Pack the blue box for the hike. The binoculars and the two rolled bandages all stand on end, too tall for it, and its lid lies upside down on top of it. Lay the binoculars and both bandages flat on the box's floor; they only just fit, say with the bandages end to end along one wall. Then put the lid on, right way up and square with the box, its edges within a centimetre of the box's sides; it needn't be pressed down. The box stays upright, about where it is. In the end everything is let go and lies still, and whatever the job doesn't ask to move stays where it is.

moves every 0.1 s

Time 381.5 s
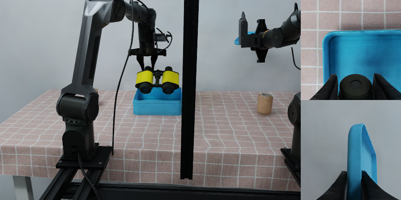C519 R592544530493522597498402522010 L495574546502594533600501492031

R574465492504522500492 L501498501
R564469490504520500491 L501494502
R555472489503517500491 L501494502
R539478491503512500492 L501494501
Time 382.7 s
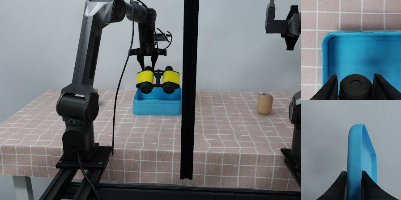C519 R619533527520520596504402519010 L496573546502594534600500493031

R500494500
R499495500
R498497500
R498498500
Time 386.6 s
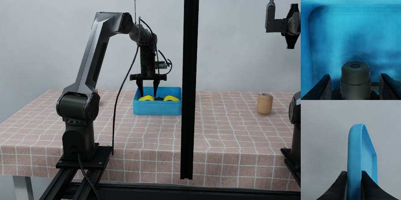C519 R619532527521518596503402517010 L496598542501599510600500493045

L543452490514515496510
L564464487520521494518
L573476484522525493514
L575485483524525491519
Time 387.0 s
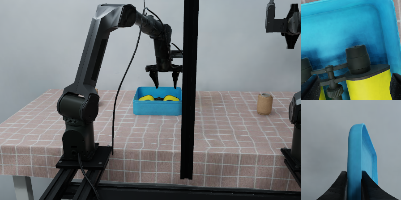C519 R619532527521518596503402517010 L516588536512596526595496470068

L575488483524525490513
L575487482525525487517
L575486480525525486512
L575484477525525484506
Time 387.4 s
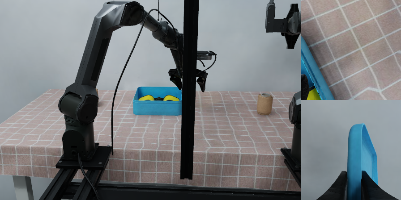C519 R619532527521518596503402517010 L541589529533585542583495444087

L575483474525525482500
L574482471525524480500
L574482468524524478500
L572485465522523477500
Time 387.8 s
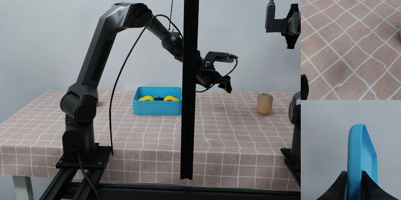C519 R619532527521518596503402517010 L565586520561563548563498423087

L570486463520523476500
L562487469516519478500
L554489474513516480500
L541489485509510485500
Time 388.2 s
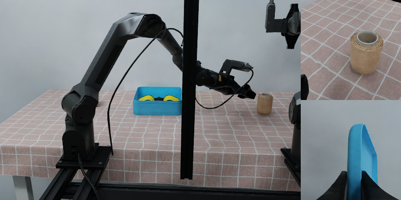C519 R619532527521518596503402517010 L582587511580543542547500412087

L530488494506506489500
L518487499504503493500
L511487500503502496500
L507487499502502497500
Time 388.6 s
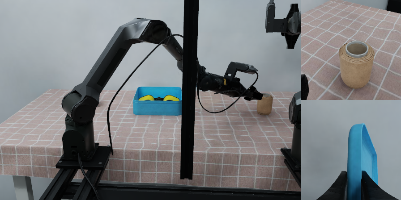C519 R619532527521518596503402517010 L588587510584536541544500410087

L506487498502502497500
L505488498502502497500
L505488499501501497500
L504489499501501497500
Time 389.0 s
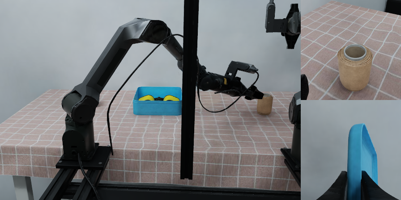C519 R619532527521518596503402517010 L589586510585535540543500410087

L503491499
L502493499
L501495499
L501496499
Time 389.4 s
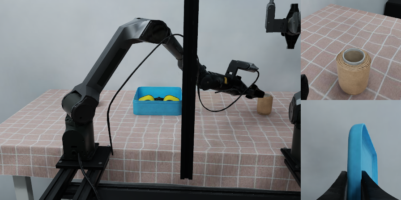C519 R619532527521518596503402517010 L590585509585534540542500409087

L501497500
hold
hold
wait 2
L504504502
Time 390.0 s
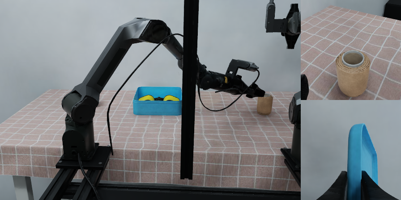C519 R619532527521518596503402517010 L590584510586533540542500409087

L508507504
L518517508
L526529511499500501500
L529533512
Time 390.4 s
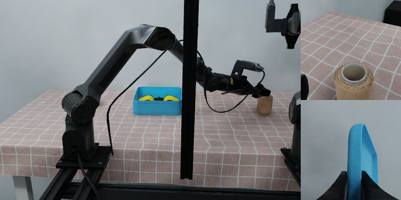C519 R619532527521518596503402517010 L597586513587530540542500409087

L528532512499500503500
L522526510499500503500
L516521508
L508516504
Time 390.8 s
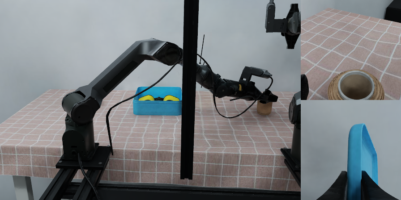C519 R619532527521518596503402517010 L605591516587530540542500409087

L502513501
L499511499
L499511499
L499510499
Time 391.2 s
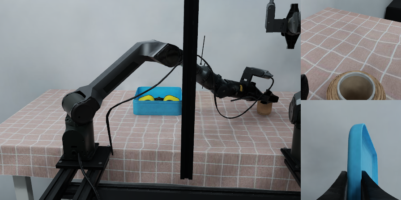C519 R619532527521518596503402517010 L605592516587530540542500409087

L498510500
L498509500499499502460
L499506500499499501460
L499504500500500501463
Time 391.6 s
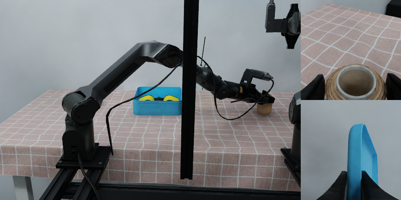C519 R619532527521518596503402517010 L605594516586532540542500409051

L499502500500500500481
L499501501500500500490
L500501500500500500493
L499501501500500500493
L500501500500500500493
L499495500
L499490500
L492479507502498505490
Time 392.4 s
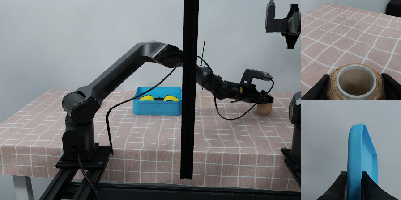C519 R619532527521518596503402517010 L605594516586532540542500409044

L484468514504497510490
L466465527508494520490
L452467537512492529490
L438477543512492535490
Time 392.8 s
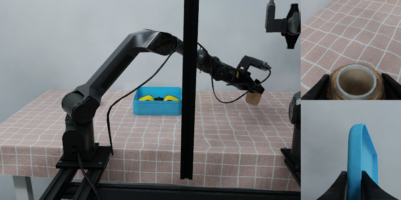C519 R619532527521518596503402517010 L597586521576546546545513412044

L430485543512492538490
L428487539509495538490
L428485536506495535490
L427483533504498534490
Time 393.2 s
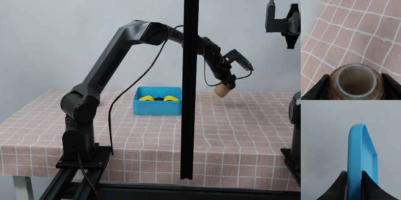C519 R619532527521518596503402517010 L574585534547569555537541417044

L426483531502498532490
L425484528499499531490
L424485526497500530490
L424487523495500528490
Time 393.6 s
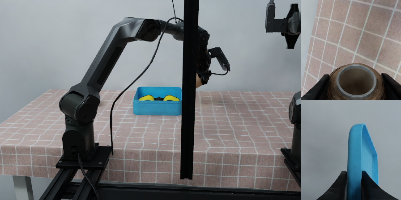C519 R619532527521518596503402517010 L549582544518582555520551417044

L424489521494500526490
L435495517494500522490
L445499514494501518490
L464504510496500511490
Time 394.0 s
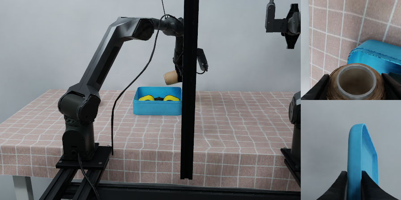C519 R619532527521518596503402517010 L525582550495588547506547412044

L479508506498501507490
L491506503500500504490
L495503502
L496501502
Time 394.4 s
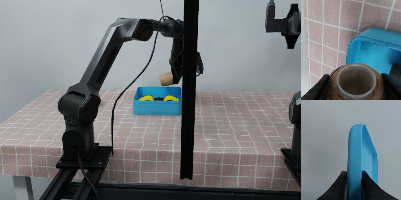C519 R619532527521518596503402517010 L522584551492589546504546411044

L497500501
L497499501
L497499501
L498498501
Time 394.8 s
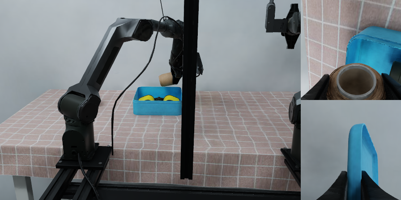C519 R619532527521518596503402517010 L522584551491589546503546411044

L499498501
L500498501
L500498501
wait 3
L502499500502500497490
L503500500504500495490
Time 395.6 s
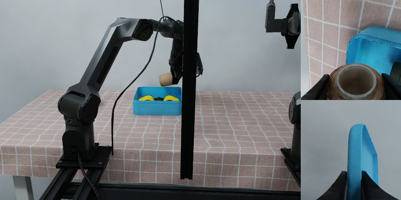C519 R619532527521518596503402517010 L522584551492588547504547412044

L504506501508499492490
L504510502510498490490
L504520503508498492490
L505527503505500495490
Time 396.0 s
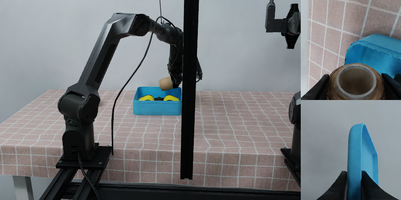C519 R619532527521518596503402517010 L522589551498584554511554417044

L504528501
L503529500
L502526499
L502521499
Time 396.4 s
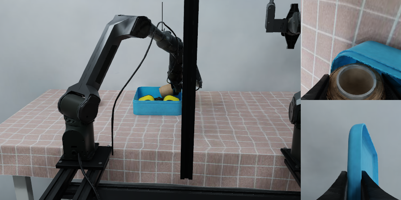C519 R619532527521518596503402517010 L522596552499583556511555418044

L502513499
L502508499
L501505498
L501505498
L501505498
L501505498
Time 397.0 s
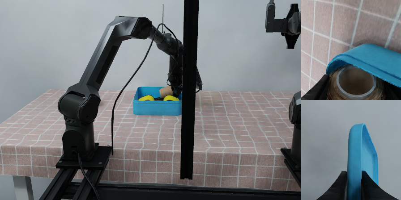C519 R619532527521518596503402517010 L523598552499583556511556418044

L501504498499500501514
L501503498499500501513
L501502498499500501508
L501502498
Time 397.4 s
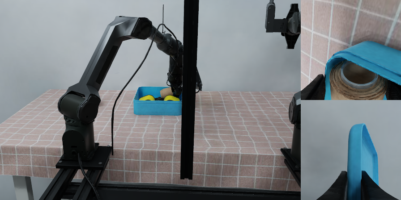C519 R619532527521518596503402517010 L523598552499583556511556418055

L501502498
L501502498
L501497497
L501492496
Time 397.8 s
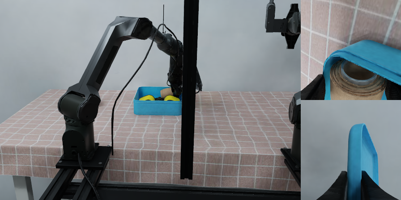C519 R619532527521518596503402517010 L522598552498583555510555417055

L499477492
L498462489
L475456487500501509511
L451458486500503518511
